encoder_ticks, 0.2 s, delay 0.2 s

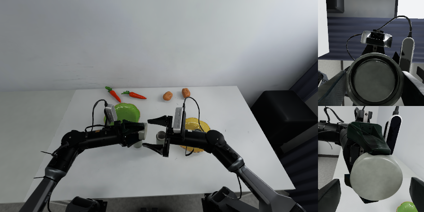R joints 31 63 -56 94 47 -104, 184 7 402, 20 98 -2, 97 -19 15, 81. L joints -13 63 -59 -90 66 -1, 186 31 408, 15 -99 -3, 1 -2 100, 60. Camera -69 -17 854, 64 -3 -77, -5 -100 0
2398,2768,1410,3113,2588,869,81,1898,2760,1375,1024,2802,2042,60

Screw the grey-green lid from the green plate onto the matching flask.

2426,2792,1389,3131,2566,841,82,1898,2760,1375,1024,2802,2043,19
